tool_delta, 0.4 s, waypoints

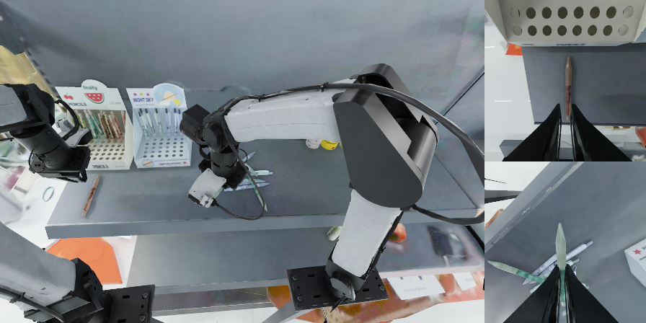R -24 506 339, -3 99 16, -86 -11 51, 9. L -384 491 333, -6 99 11, 100 5 8, 15. Camera 565, 4 77 63, 100 -5 0

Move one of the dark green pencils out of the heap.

R515549487503508596491 L501501494501501500499
